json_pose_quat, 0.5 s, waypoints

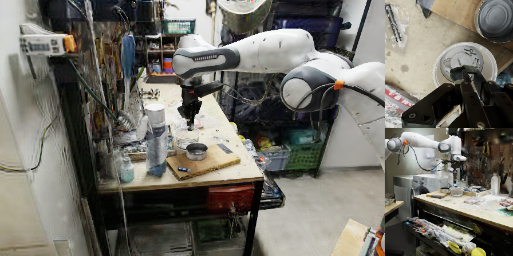R 755 -47 118, -1 0 -100, -10 99 1, 14. Camera 74 631 564, 63 -64 -44, -71 -70 1
{"arm": {"position": [0.755, -0.047, 0.118], "rotation": [0.006, 0.053, -0.999, -0.002], "gripper": 0.014}}

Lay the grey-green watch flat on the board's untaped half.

{"arm": {"position": [0.643, 0.075, 0.131], "rotation": [0.003, 0.215, -0.977, 0.002], "gripper": 0.000}}
